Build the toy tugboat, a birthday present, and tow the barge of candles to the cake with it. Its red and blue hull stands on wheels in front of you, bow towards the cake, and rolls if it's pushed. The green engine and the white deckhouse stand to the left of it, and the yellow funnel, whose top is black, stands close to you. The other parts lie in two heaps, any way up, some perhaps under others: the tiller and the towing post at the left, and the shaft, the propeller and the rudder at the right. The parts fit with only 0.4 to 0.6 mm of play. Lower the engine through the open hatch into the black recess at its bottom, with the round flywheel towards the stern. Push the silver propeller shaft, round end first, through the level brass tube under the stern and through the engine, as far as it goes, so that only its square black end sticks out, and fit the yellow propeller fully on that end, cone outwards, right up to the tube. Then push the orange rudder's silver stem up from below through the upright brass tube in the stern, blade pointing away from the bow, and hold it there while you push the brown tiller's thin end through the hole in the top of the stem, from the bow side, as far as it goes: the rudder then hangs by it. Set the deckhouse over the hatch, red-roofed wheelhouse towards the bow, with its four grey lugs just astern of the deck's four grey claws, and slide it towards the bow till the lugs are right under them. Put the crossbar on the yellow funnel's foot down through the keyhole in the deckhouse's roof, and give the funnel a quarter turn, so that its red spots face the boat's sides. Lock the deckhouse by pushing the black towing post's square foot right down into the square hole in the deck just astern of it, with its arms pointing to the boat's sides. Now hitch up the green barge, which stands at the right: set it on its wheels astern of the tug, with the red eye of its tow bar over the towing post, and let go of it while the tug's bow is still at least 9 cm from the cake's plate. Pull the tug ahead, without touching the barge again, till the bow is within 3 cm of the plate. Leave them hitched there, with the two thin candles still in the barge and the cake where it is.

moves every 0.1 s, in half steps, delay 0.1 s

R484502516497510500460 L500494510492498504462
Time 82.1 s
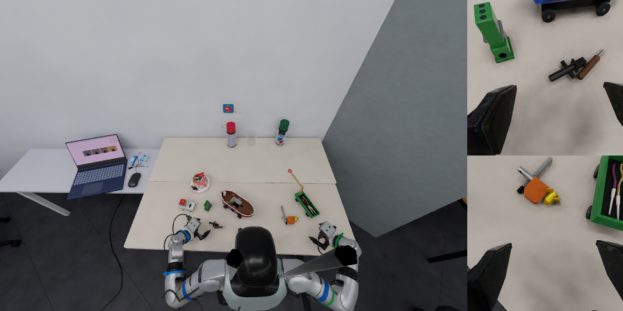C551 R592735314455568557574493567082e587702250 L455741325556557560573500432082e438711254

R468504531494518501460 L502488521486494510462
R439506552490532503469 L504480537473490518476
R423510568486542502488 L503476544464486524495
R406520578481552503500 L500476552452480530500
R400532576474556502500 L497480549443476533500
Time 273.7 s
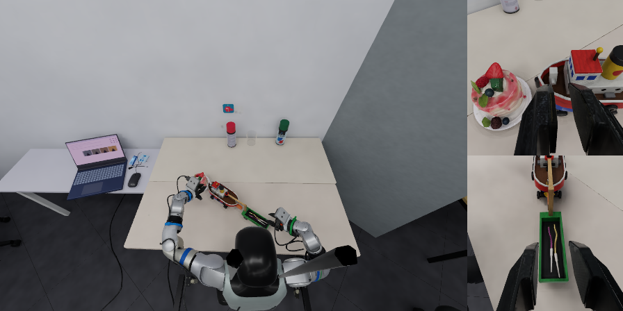C551 R533716324428550548556501583029e581715275 L455714368550549571582500442018e435688289

hold
hold
hold
hold
hold
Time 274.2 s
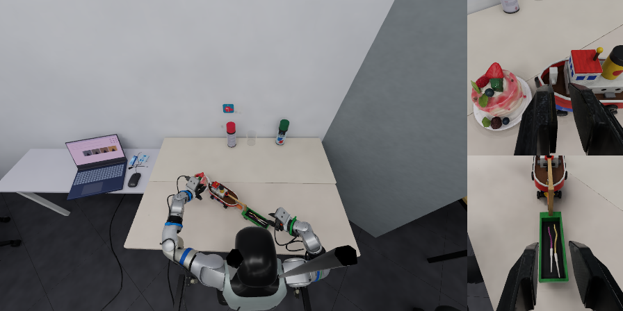C551 R533716324428550548556501583029e581715275 L455714368550549571582500442018e435688289

done
